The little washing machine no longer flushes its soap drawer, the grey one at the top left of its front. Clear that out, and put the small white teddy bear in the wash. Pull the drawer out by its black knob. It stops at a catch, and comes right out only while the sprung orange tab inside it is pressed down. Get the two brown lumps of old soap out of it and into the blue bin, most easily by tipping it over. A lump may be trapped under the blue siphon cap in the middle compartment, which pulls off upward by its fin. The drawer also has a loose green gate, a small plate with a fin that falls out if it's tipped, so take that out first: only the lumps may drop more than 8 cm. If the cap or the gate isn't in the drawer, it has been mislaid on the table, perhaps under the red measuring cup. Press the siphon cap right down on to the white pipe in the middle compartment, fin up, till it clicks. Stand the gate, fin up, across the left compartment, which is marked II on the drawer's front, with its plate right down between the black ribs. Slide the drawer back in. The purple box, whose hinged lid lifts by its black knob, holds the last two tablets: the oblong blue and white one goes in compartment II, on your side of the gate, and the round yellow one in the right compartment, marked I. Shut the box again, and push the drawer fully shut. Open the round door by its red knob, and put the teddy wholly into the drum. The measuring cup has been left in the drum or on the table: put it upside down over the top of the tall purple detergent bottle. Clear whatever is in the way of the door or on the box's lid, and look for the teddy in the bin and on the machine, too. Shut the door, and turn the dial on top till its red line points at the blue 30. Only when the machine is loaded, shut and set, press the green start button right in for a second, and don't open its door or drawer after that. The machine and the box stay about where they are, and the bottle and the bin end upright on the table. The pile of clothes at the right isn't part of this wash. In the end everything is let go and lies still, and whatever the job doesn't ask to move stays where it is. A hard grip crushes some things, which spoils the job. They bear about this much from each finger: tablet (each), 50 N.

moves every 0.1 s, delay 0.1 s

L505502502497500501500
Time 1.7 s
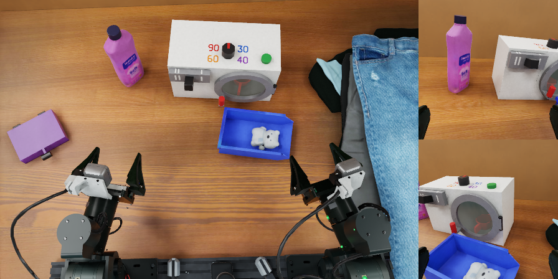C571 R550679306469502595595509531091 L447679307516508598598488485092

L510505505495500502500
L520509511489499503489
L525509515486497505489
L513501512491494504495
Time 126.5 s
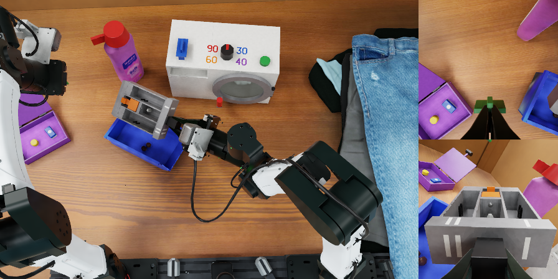C571 R475695328413504549542456579020 L413671344501592539600502492003

R507501481490521507490
R511497482491524508490
R514490485493527510490
R516487487494529512490
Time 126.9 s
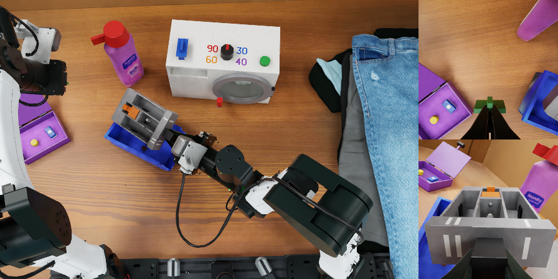C571 R474697320423505564558463573020 L413671344501592539600502492003

R518488488495530513490
R521490488494531513490
R523493489494531512490
R524496489494531512490
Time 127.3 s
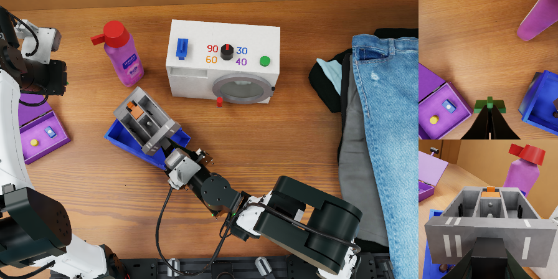C571 R474695315438501579575471560020 L413671344501592539600502492003

R524495491495531513490
R522495493496531513490
R519495500497531513490
R518499504497530512490
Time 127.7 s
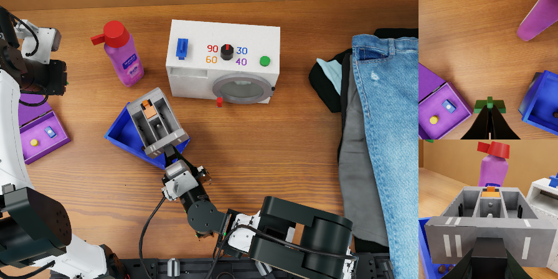C571 R476692311461497592591482538020 L413671344501592539600502492003

R519503508497530510490
R518503509498530509490
R516502509499528509490
R516502508499526508490
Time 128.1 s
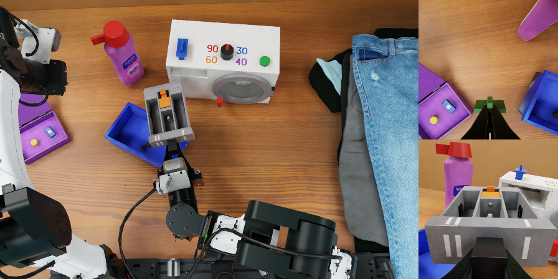C571 R478692315488495599599492512020 L413671344501592539600502492003

R515503508499521506490
R513504508500517505490
R511504505500512504490
R509506506499508501490
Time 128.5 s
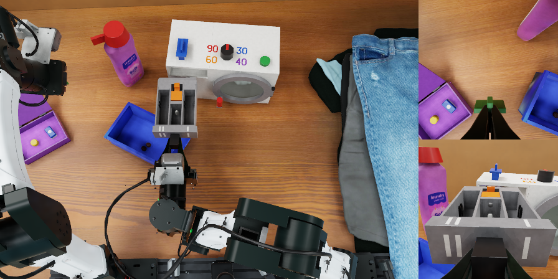C571 R479691318505495600600497495020 L413671344501592539600502492003

R509505507499505500490
R508504509499504501490
R507505507
R505504505
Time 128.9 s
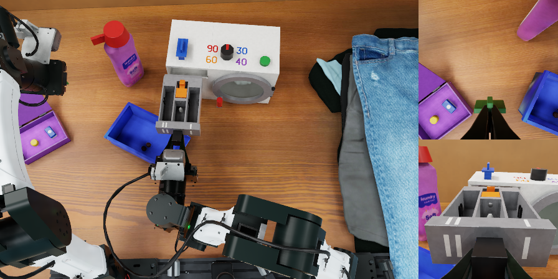C571 R481691320508496600600498492020 L413671344501592539600502492003

R503504505
R503504504
R503505503
R502506501
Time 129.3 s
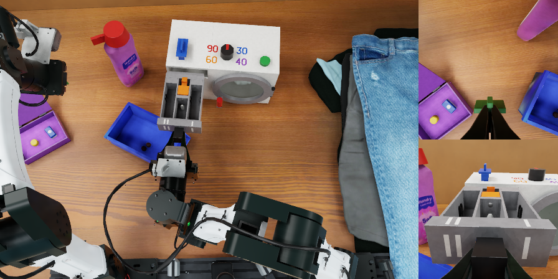C571 R481691321509495599600499491020 L413671344501592539600502492003

R502506500
R502505500
R502506501
R501505500
R502504500
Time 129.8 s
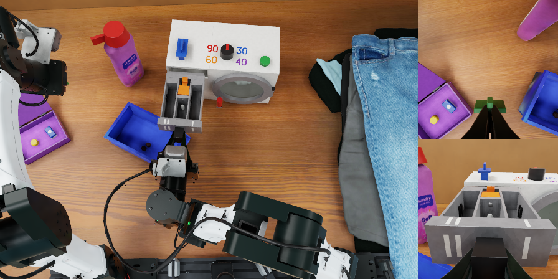C571 R481692321509496599600499491020 L413671344501592539600502492003

R501503500
R501502500
R501502500
hold
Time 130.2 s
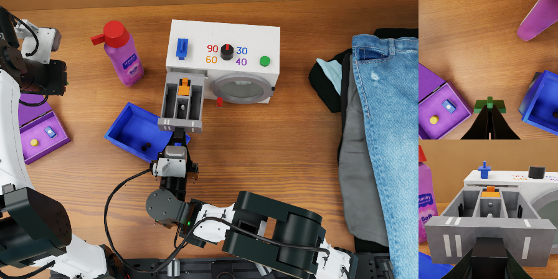C571 R481692321510496599600499490020 L413671344501592539600502492003

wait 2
R502501500
R503502501
R503502503
R503502505
R503501507
R502501508
R501501508
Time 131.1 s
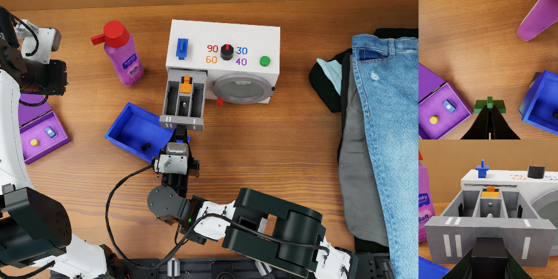C571 R482692324510496599599499490020 L413671344501592539600502492003

R500500508
R499499505
R499498503
R499498503
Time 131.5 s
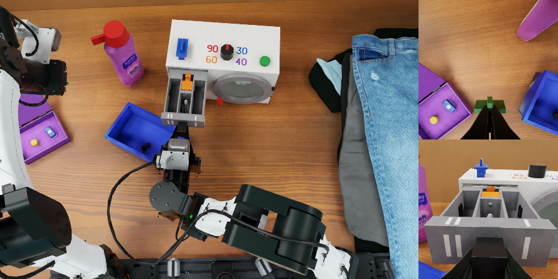C571 R483693325510496599600498490020 L413671344501592539600502492003

R499498502
R499498502
R499498502
R499498502
R499498501
R499499500
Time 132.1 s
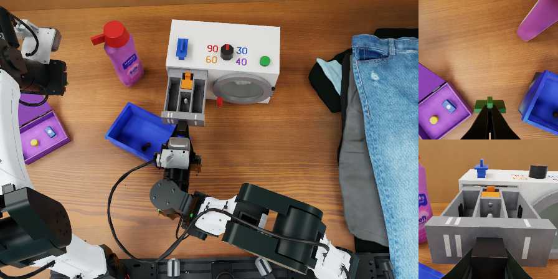C571 R483693326509496599600498491020 L413671344501592539600502492003

hold
hold
R500500504
R500500509
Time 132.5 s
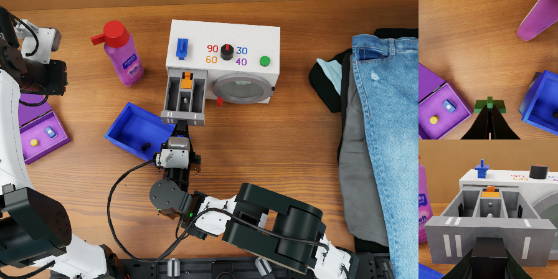C571 R482693326510496599600498490020 L413671344501592539600502492003

R501501512
R501501512
R501502509
R501502509
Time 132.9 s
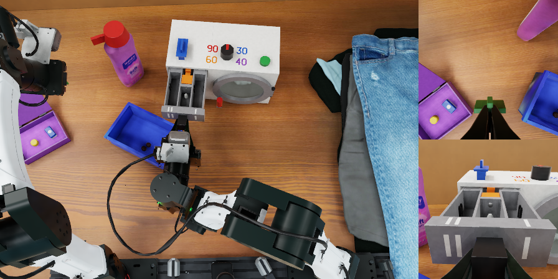C571 R482693330510496599600499490020 L413671344501592539600502492003

R501502510
R501502510
R501502508
R500502505
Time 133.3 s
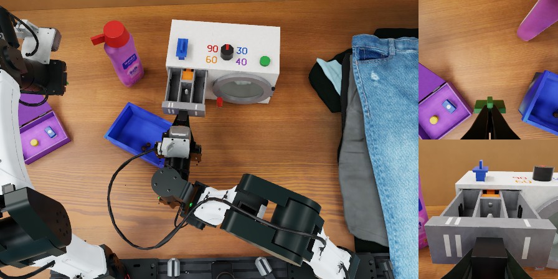C571 R483693332510496599600499490020 L413671344501592539600502492003

R500502502
R500502501
R500502500
R500502500
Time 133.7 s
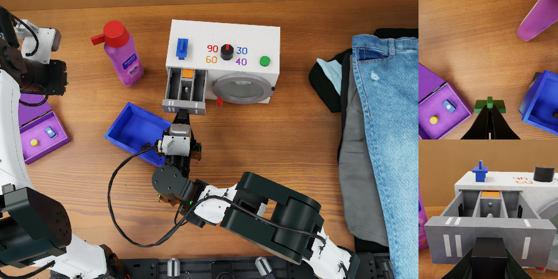C571 R483693333510496599600499490020 L413671344501592539600502492003

R500502500
R500502500
R500502500
hold
R500502500
R501502500
R501502500
R501502500
R501502500 L507500502
L515500504
L528499506
L538499508
L537499507501499499498
L536498507502497499498
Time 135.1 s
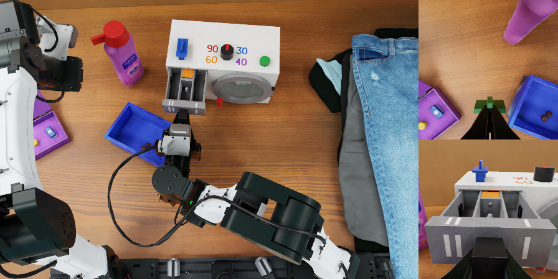C571 R483693333510496599600499490020 L426672347502592539599502489003

L536497506501496499498
L540495506501497500498
L527494505502497500498
L526494506502496500498
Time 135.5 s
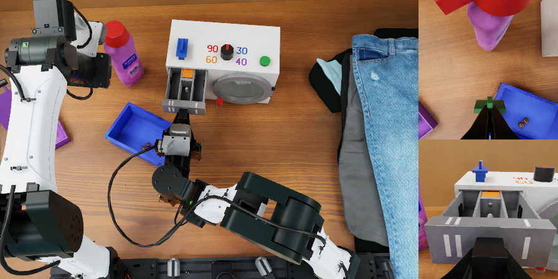C571 R483693333510496599600499490020 L438672349504592539599501488003

L530495508502496500498
L537496510503497500498
L528496510503497500498
L527500509502496500498
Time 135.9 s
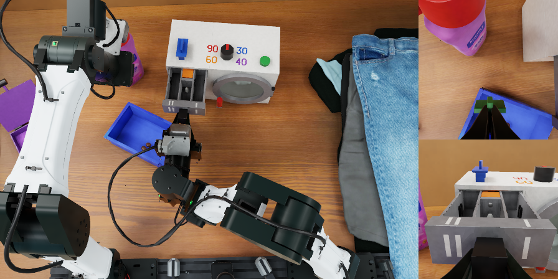C571 R483693333510496599600499490020 L449672350504592540599501488003

L530503510501496500498
L537506510501497500498
L528506509
L523505508501497500498
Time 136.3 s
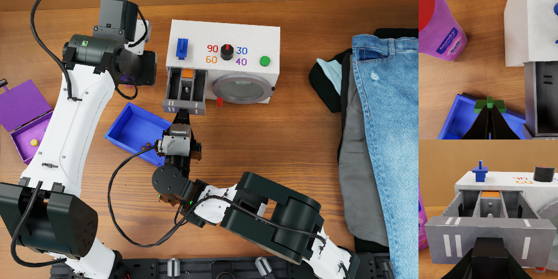C571 R483693333510496599600499490020 L460673351504591540599501489003

L521504508502496500498
L521505508501497500498
L521506507
L517506507
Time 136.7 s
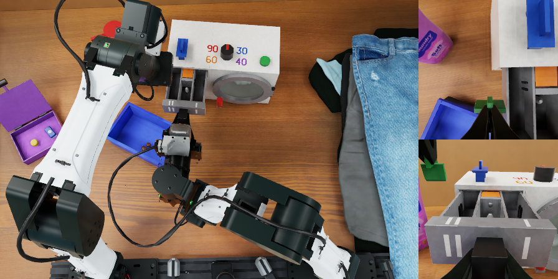C571 R483693333510496599600499490020 L467675351504591541599500490003

L512503508
L510500508502498500498
L510500508502498500498
L510501508
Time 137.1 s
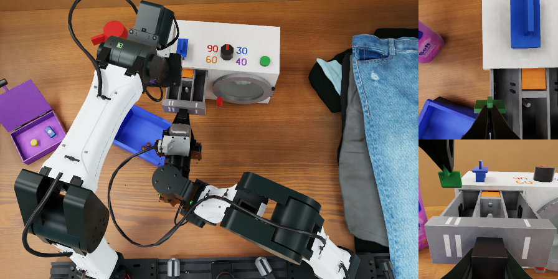C571 R483693333510496599600499490020 L470676351504591541600500491003

L511502507
L511501508
L508500508
L505499508
